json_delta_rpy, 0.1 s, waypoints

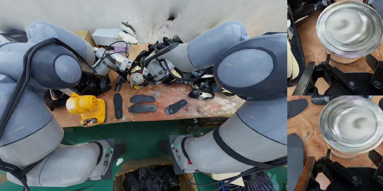R 557 -17 65, 15 58 -80, 97 -26 -1, 88. L 588 94 63, -15 -60 -79, -97 25 -1, 84. Camera 66 6 701, 47 -4 -88, -5 -100 2

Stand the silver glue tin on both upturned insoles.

{"right": {"position": {"x": 10.2, "y": 32.4, "z": 0.8}, "rotation": {"roll": 1.7, "pitch": -0.9, "yaw": 0.3}}, "left": {"position": {"x": -9.3, "y": -29.8, "z": 2.6}, "rotation": {"roll": 0.1, "pitch": 0.8, "yaw": 0.2}}}
